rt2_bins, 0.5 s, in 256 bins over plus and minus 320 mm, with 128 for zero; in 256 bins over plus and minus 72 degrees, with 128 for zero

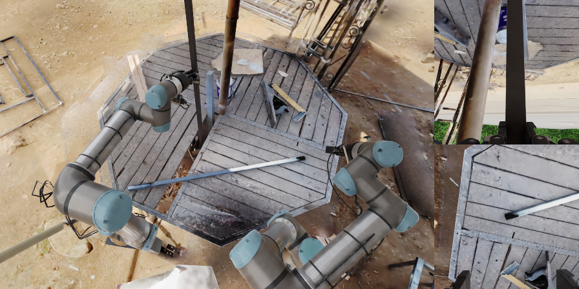R 379 -494 422, 49 2 -87, -1 100 1, 87. L 643 161 514, 88 -25 -40, 26 97 -3, 21. Camera -149 -61 1298, 49 7 -87, 15 -99 0

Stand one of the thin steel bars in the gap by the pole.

0 128 128 128 128 128 128 1 156 122 74 127 131 128 255
